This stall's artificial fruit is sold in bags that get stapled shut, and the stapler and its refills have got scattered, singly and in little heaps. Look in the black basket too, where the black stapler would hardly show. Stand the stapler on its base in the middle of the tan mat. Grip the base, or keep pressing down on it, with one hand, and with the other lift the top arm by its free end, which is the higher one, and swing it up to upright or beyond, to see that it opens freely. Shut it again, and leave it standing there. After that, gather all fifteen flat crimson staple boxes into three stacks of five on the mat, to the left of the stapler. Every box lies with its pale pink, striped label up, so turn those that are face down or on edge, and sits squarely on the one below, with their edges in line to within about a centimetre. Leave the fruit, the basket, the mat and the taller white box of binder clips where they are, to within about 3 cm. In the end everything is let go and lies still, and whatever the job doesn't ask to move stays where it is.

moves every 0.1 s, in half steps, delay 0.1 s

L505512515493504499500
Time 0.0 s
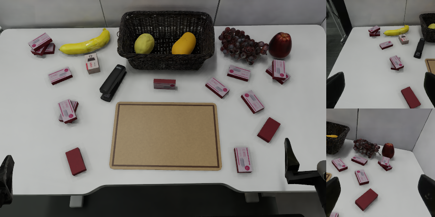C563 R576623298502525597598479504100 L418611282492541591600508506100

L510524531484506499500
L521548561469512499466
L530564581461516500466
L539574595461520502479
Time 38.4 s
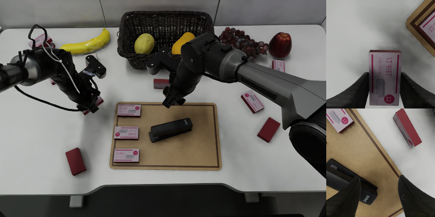C563 R512650341485598510566502575049 L450664338512599510553502415036

R668506540485576500500 L613476484500610500490
R668510540491576500500 L584488486500588500490
R668512540496576500500 L560496488497568499490
R666514546503572501500 L534500493497538499490
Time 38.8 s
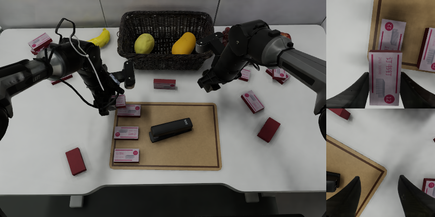C563 R540651348489599509591506541049 L464662337516599504503504400036

R666514552509570500500 L520502495497518499490
R666512561517564499500 L512500497497506499490
R668512564523560496500 L510500498
R661512563526550495500 L510500498
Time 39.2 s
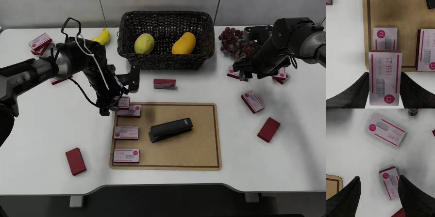C563 R567652358494598520600505505049 L466662337516599502496503400036

R653514560528544494500 L510500498
R621510548525532493500 L508500499
R594506538522524495500 L506500499
R554504522514514496500
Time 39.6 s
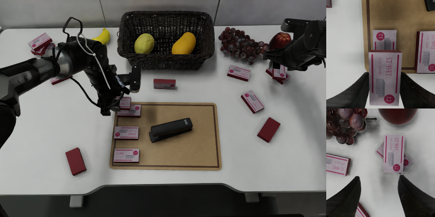C563 R588654367503594533599502486049 L467662337516599501496502400036

R528504509505508498500
R514504502
R510504502
R510504502
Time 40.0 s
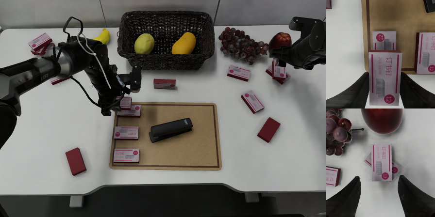C563 R590654368504594535599502483049 L467662337516599501495502400036

R509502500
R509500500
R507500501
R504500500
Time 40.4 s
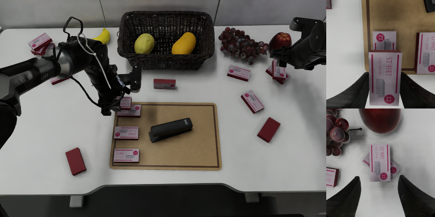C563 R591654368505593535598501482049 L467662337516599501495502400036

R501500502
hold
hold
R500522509 L520514500498498501490
R501542517 L542530501498496501490
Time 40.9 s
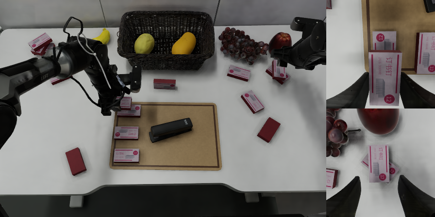C563 R591655368505593535598501482049 L467662337516599501495502400036

R503564527 L539544500
R504576533 L525550502
R504562529 L510534508
R504546523 L501518508
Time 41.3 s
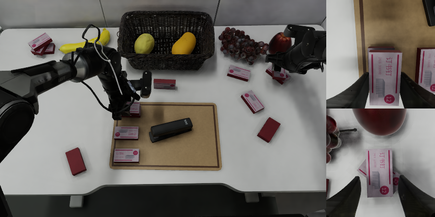C563 R592667372505594534598501482049 L473669336515599499495500400036

R502522514503500501476 L499506503
R502506510504500500476 L499504503
R501498506502498499488
R500498504502500499489
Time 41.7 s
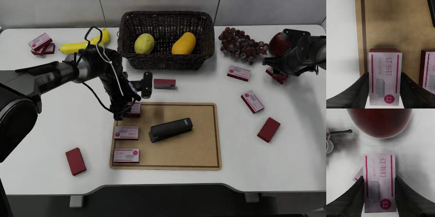C563 R592670373505593535598501482036 L473670336516599500496500400036

R499498503500500500489
R499498503500500500489
hold
hold
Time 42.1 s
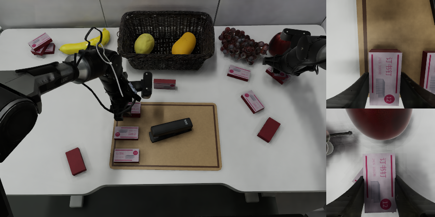C563 R592670374505593536598501482036 L473670336516599500497501400036

R497478493498498501490 L498500501498500501514
R494458487496496500490 L498498501498500501513
R473454440480482500490 L494482501498500501509
R452456399468468501490 L491466504
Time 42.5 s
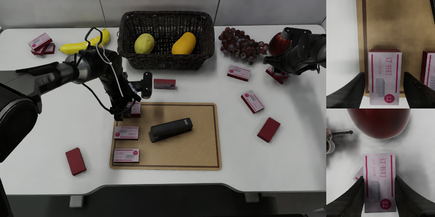C563 R592666372505594533599500484036 L473670336516599500497500400048

R404468390467450504490 L457456526500498500500
R360480401471436509490 L423450548501496497500
R330480435484428514490 L382462569502492495505
R319476459495426518490 L360476574503488492505
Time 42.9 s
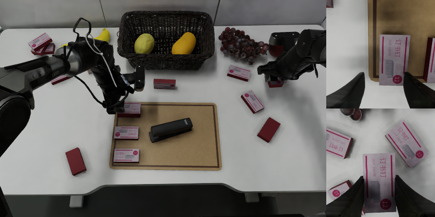C563 R574661358494598520599503515036 L463665343516599500500500400050

R317472473502430519490 L352484571503478488500
R317470475506432519490 L350490566503470483500
R317466475511434519490 L353490563503458479500
R318462473513434518490 L355486564504450476500
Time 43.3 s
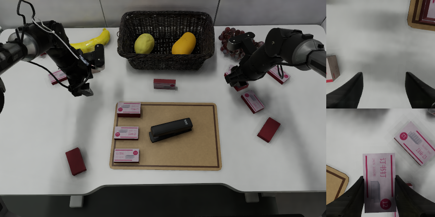C563 R544657355478596517585510552036 L438663355523597507517503401052

R321464463515434518490 L364482564505452473500
R323468453514434516490 L372480561507458473500
R326478436512434512490 L400482545507472477500
R330484426511434510490 L426486531506484480500
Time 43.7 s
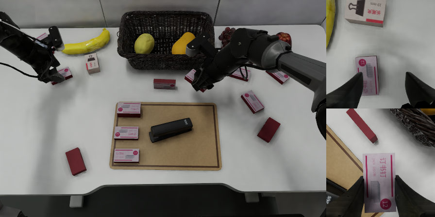C563 R515651348464592515560511580036 L415662365531593518543503410052

R340494408511434506490 L464490517503494488500
R350502397510432502490 L490494507500500491500
R370512388509434496490 L503494501
R387520387509438491490 L504494498
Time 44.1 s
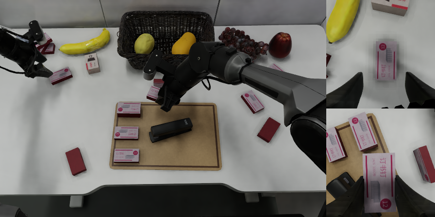C563 R490651333459591506526506596036 L410661367534592520546502411052

R420522402508450488490 L502494499
R448524420507460486490 L502494499
R477516453503476492490 L503496501
R492508477500486496490
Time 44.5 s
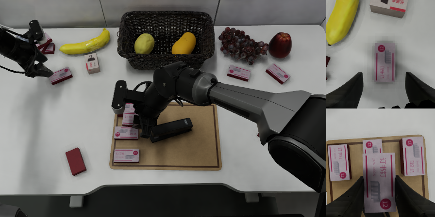C563 R479655319463593501503500600036 L411661367536591520545502411052

R500502489499494498490
R500502491
R501502493
R501502493
R501500493
R502502495
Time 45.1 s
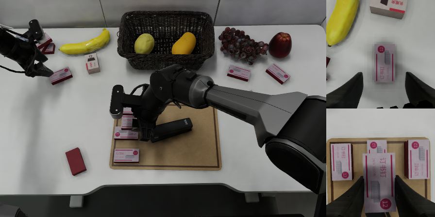C563 R479655318464593500501500600036 L411660367536591520545502411052

R500500496
hold
hold
hold
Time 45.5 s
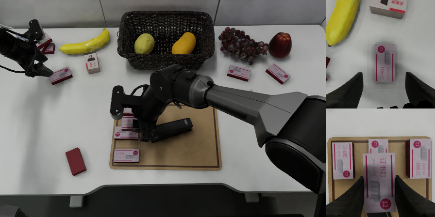C563 R479655318464593500501501600036 L411660367536591520545502411052

R484514499
R467530500500502500490
R454552501 L508520503
R449566503503506503490 L516542506503502501500
R461560507504506505490 L523568512
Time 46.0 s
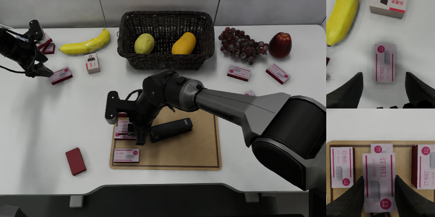C563 R474663317466594498500502600036 L411662367537591519545501411052

R475546507504504505490 L528584514
R484522509504504505490 L527574512
R490508507504504505490 L522556510
R492500506 L514530507501500502472
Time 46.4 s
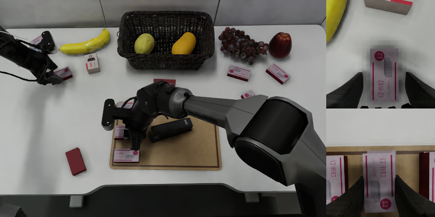C563 R472669317465594500501501600036 L414674369537591520545501410052

R495500502 L509514505501500502472
R495502502 L505506502501500502484
R496502502 L505504502501500502489
L505504502503502501489
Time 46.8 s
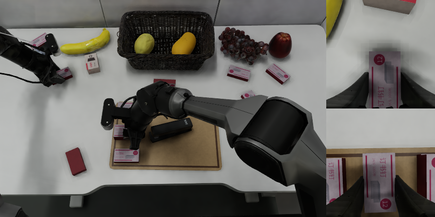C563 R471669318464593501501499600036 L415675369536591520544501410036

L505504502503502501489
L505504502
L505504502
R500502500500500500514 L507484497500500500490
